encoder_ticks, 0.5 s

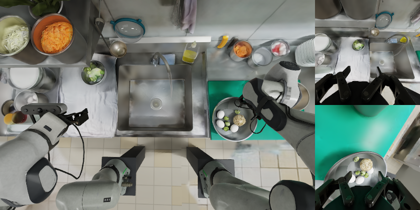R joints -5 6 -12 -133 -7 113 46, 362 -457 149, -45 0 -89, -77 -50 39, 88. L joints 4 -65 7 -162 2 126 7, 350 367 410, 50 -1 -87, 0 -100 1, 88. Camera 299 0 1018, 12 5 -99, 1 -100 -5
1987,2113,1910,529,1973,3330,2575,88,2090,1308,2127,205,2073,3478,2130,88

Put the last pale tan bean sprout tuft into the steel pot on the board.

1989,2121,1907,515,1973,3350,2575,88,2090,1308,2127,205,2073,3478,2130,88
